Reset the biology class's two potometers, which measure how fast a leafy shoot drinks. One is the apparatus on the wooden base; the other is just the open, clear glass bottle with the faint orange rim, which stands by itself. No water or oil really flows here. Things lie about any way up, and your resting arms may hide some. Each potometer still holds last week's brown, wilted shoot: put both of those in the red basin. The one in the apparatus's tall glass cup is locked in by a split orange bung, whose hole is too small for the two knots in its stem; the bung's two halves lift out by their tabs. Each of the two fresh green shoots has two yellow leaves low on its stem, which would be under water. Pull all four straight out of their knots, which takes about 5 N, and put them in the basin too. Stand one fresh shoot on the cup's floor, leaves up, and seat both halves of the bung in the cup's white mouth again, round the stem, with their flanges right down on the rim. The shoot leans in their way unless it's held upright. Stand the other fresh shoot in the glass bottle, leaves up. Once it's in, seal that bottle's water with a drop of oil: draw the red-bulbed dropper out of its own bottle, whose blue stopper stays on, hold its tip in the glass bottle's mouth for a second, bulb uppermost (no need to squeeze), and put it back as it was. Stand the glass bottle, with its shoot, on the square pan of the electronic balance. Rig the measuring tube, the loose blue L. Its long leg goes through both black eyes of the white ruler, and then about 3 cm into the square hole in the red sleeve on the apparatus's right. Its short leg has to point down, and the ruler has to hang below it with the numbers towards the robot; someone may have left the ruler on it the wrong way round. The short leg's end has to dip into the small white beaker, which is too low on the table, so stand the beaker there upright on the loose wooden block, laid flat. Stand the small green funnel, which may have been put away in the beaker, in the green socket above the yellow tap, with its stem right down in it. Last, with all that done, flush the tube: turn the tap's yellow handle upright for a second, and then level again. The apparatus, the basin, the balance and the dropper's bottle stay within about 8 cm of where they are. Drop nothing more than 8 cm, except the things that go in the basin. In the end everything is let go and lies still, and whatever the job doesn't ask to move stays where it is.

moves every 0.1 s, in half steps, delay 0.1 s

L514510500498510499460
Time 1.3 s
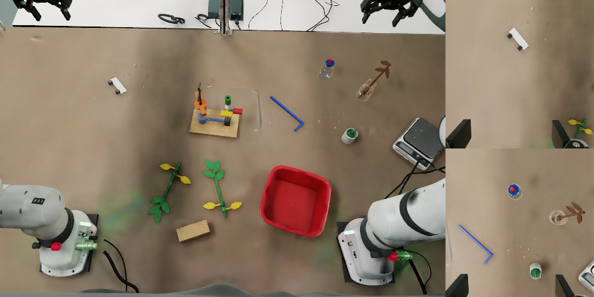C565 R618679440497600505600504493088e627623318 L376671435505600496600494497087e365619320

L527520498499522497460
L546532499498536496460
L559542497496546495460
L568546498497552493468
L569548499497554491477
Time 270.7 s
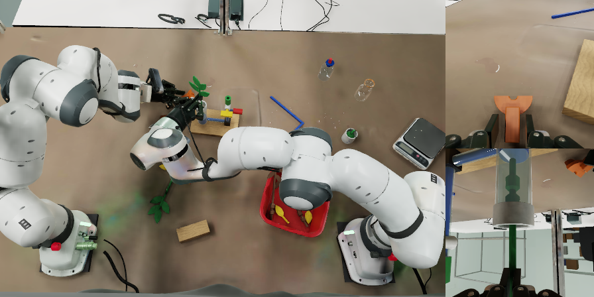C565 R479741416547527584413500549007e552682323 L459784446580554525530500405033e400652359

L504520505
L502512504
L498504503
L496502502
L496502502
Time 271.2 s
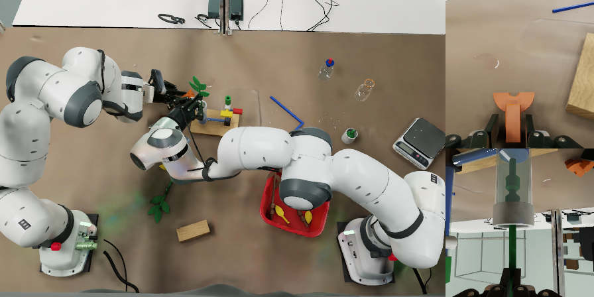C565 R479741416547527584413500549007e552682323 L460787446579556525530500405033e401654360

L496502502
L496502502
L496502502
L496502502
L497502501
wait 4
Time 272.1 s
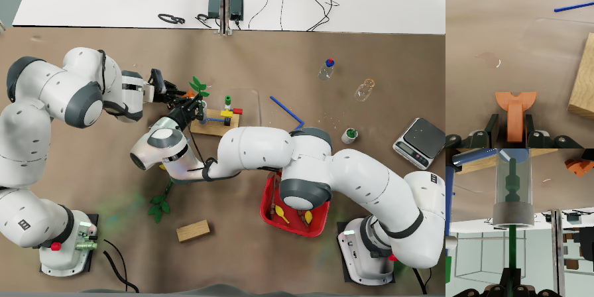C565 R479741416547527584413500549007e552682323 L460787447579556525531500405033e402654359

hold
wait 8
L498502499499500502466
L498502499499500502466
L498500499499500502469
L499502497500500500479
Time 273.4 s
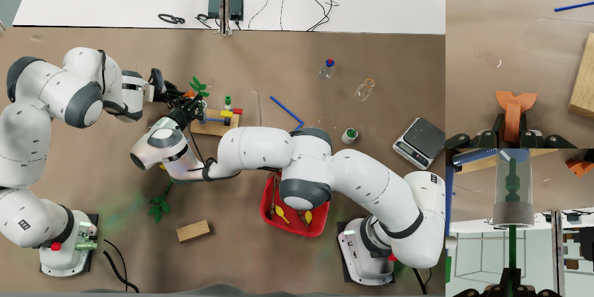C565 R479741416547527584413500549007e552682323 L460787447579556525530500405021e402654359

L499502497500500500483
L499502497500500500483
L499502497500500500483
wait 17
L499484497
L499466497
L500432496496496502490
L502396494491490503490
L505352496485484505490
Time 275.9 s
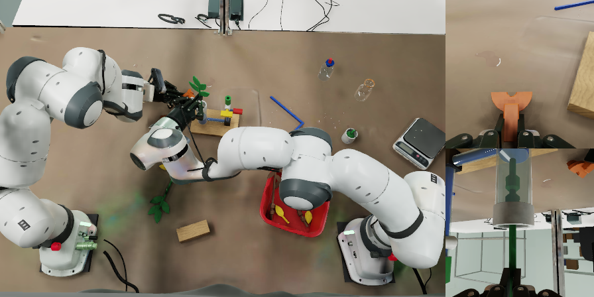C565 R479741416547527584413500549007e552682323 L459787446578557525531499405017e402654359

L508318495481478504490
L505344496487482501490
L501340491486478500490
L497342486482476503490
L500330486476472504490
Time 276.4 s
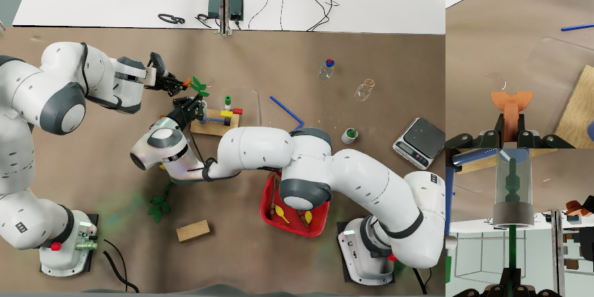C565 R479741416547527584413500549007e552682323 L461765446571565527542491410017e398640347

L502360489483480501490
L503354488484478499490
L501360484482476503490
L503354481479472503490
L508350477479468503490
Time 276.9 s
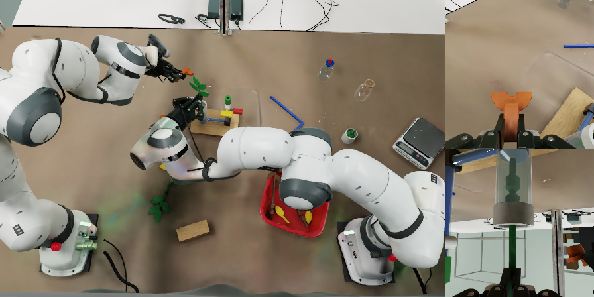C565 R479741416547527584413500549007e552682323 L462747445564572527554483417017e393631337

L510352473480468501490
L511362469480466501490
L509370468480466501490
L511380464481464504490
L513388461481464504490
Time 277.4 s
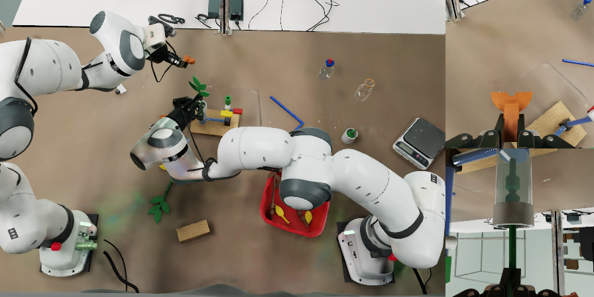C565 R479741416547527584413500549007e552682323 L466724441553580529571477434017e385624326

L516392456479462503490
L520396451479460503490
L519398448478458505490
L520398451478454505490
L523400453480452506490
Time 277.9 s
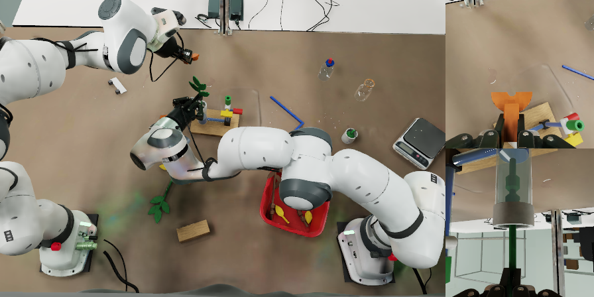C565 R479741416547527584413500549007e552682323 L471710432541586530586475456017e380621320

L524402456478450508490
L526408455482450510490
L527412458484448511490
L516430475490462508490
L506446494495476504490
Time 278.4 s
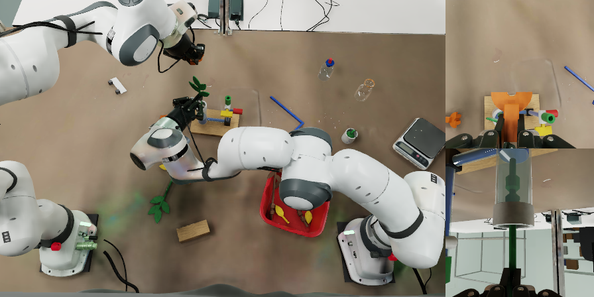C565 R479741416547527584413500549007e552682323 L477700422528592528596476483017e378620317

L494462510499486502490
L489470517502490501490
L488470519502492501490
L489470517502494501490
L489468517
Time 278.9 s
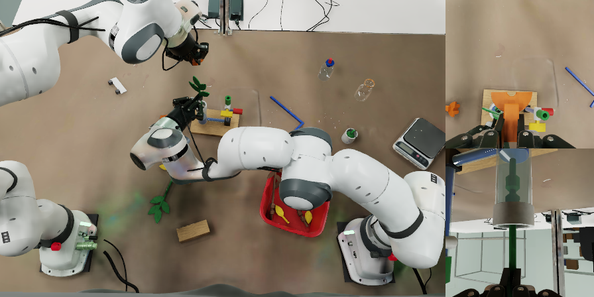C565 R479741416547527584413500549007e552682323 L479697419524593528597477492016e379620317

L489468517
L489468517
L489468517
L490472515
L494480510
L495490504
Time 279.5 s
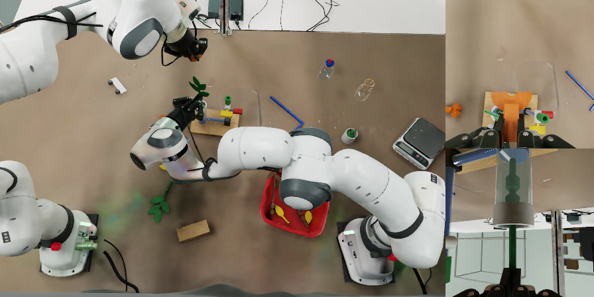C565 R479741416547527584413500549007e552682323 L478694421523593529597478494016e379620317

hold
hold
L500502496
L500502496
L500502496
L500502496
L500502496
L502502497
L500502496
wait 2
L511492483496486502490
L523482467493470507490
L535476456491460511490
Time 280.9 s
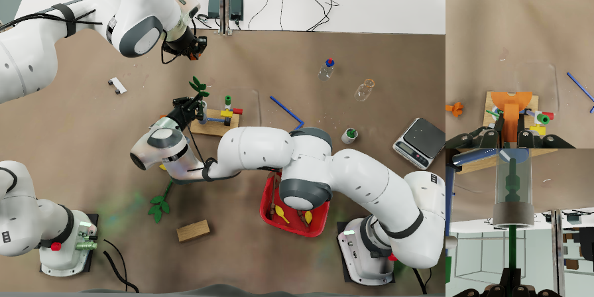C565 R479741416547527584413500549007e552682323 L478693420521593529598479498016e379620317

L545472453491454511490
L550482456492452512490
L549490460494450513490
L549504465496450514490
L549514468497450515490
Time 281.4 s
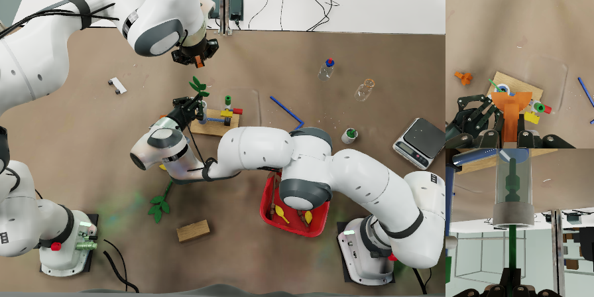C565 R479741416547527584413500549007e552682323 L483689410506596527595487528016e385622317

L547532471499452513490
L545546474500452514490
L538566477503454514490
L535580482503456514490
L527562491503470509490
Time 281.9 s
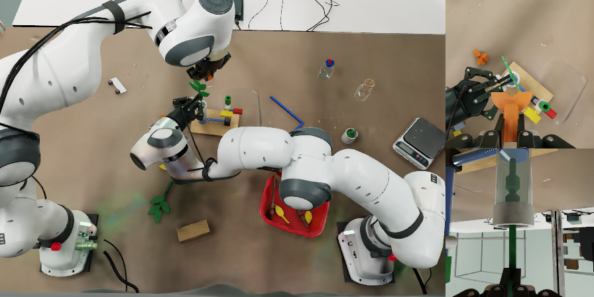C565 R479741416547527584413500549007e552682323 L489697403489596524582495557016e397626319

L522564495503472509490
L517568496503472509490
L514564497505476508490
L514574497505476508490
L516582498506476509490
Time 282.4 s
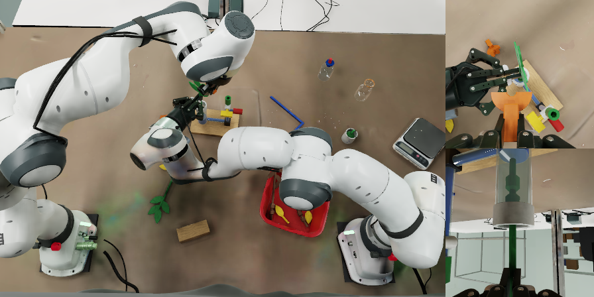C565 R479741416547527584413500549007e552682323 L491710401479595522571499571016e405631321

L516576498505478508490
L517582499506478506490
L519586500506478506490
L519576500504480505490
L520578506505482503490
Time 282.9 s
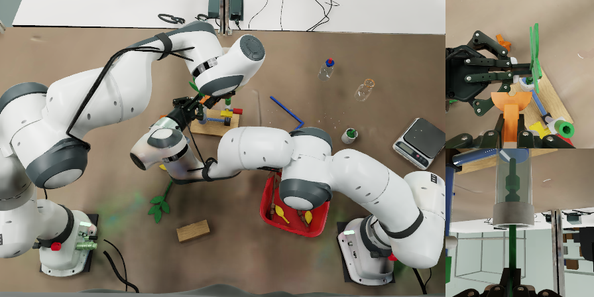C565 R479741416547527584413500549007e552682323 L491726400469593521557501582016e413637322

L522574510503482502490
R501496503 L518570509502484501490
R501496503 L517560518500488500490
R501494503 L515552521498492499490
R501494503 L512552522
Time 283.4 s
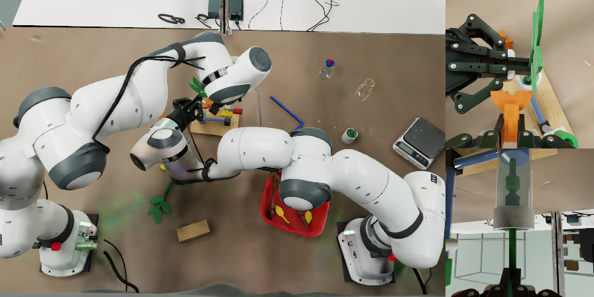C565 R478742416547527584413500549007e552683323 L492736402464591521549500587017e420643323

R501494503 L510554518
R501494503 L507552519
R501496503 L509538520
L512524522
L515516521
